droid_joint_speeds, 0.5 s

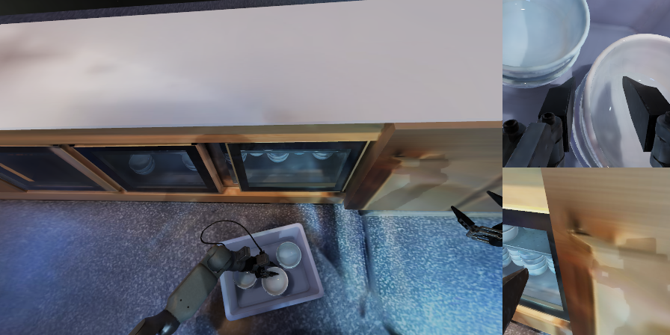R joints -118 34 109 114 69 -34 -40, 419 -450 678, 89 38 -25, 39 -92 0, 101. L joints 57 -55 8 -83 -7 17 54, 311 28 102, -3 -74 -68, -94 -21 26, 34. Camera 151 15 1329, 48 11 -87, 5 -99 -9

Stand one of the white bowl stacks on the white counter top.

[0.00, 0.00, 0.00, 0.00, 0.00, 0.00, 0.00, 0.00, 0.00, -0.01, 0.00, 0.01, 0.00, -0.01, 0.00, 0.71]
